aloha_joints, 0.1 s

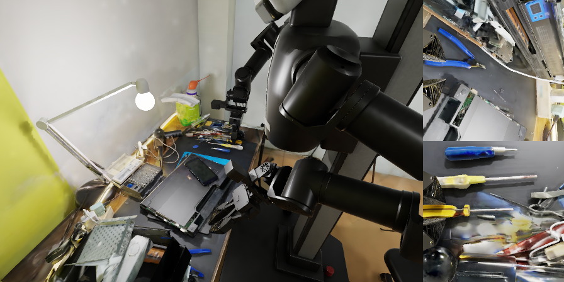R joints -62 -70 105 -123 -128 20 -57, 231 -252 21, 0 -1 -100, -2 -100 1, 18. L joints 66 23 -3 -149 31 23 50, 190 303 100, 63 35 -69, 36 -92 -14, 22. Camera 85 662 717, 23 -76 -61, -96 -29 0
[1.157, 0.401, -0.054, -2.605, 0.550, 0.398, 0.868, 0.24, -1.084, -1.226, 1.826, -2.152, -2.238, 0.357, -0.996, 0.19]

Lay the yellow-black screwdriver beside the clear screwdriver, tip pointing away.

[1.157, 0.401, -0.054, -2.605, 0.550, 0.398, 0.868, 0.25, -1.082, -1.223, 1.829, -2.151, -2.236, 0.356, -0.994, 0.00]
